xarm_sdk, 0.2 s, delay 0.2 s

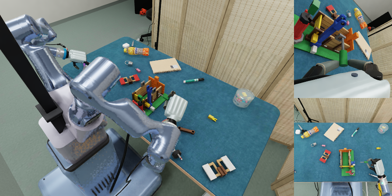R 345 -213 171, 42 79 -45, 72 1 70, 15, tips -6 77 132, -4 117 138, -12 86 85, -30 85 81, -49 91 78. L 267 485 45, 8 15 -99, 85 -53 -1, 50, tips -8 60 136, -7 130 144, 5 86 86, 23 87 81, 41 93 79. Camera -130 -521 780, 49 47 -73, 68 -73 0
right.set_servo_cartesian([345.0, -213.3, 170.7, 122.6, -33.9, 132.0])
right.set_gripper_position(130)
right.move_thumb(-5.8, 77.3, 131.5)
right.move_index(-4.0, 117.1, 138.5)
right.move_middle(-12.1, 86.0, 85.1)
right.move_ring(-30.1, 85.5, 80.6)
right.move_little(-49.2, 91.0, 77.9)
left.set_servo_cartesian([267.4, 484.9, 44.8, -179.7, -9.8, 58.1])
left.set_gripper_position(423)
left.move_thumb(-8.2, 59.6, 135.9)
left.move_index(-6.7, 130.2, 143.7)
left.move_middle(4.7, 86.0, 85.6)
left.move_ring(22.6, 87.0, 81.0)
left.move_little(41.2, 93.4, 78.5)

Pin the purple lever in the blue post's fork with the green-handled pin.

right.set_servo_cartesian([345.1, -213.2, 170.7, 122.6, -34.0, 132.1])
right.set_gripper_position(0)
right.move_thumb(-5.8, 76.9, 131.7)
right.move_index(-3.9, 116.5, 138.2)
right.move_middle(-12.1, 85.9, 85.2)
left.set_servo_cartesian([269.0, 485.4, 23.9, -179.8, -9.8, 58.4])
left.set_gripper_position(400)
left.move_thumb(-8.2, 59.5, 135.9)
left.move_index(-6.7, 130.3, 143.7)
left.move_ring(22.6, 87.0, 81.1)
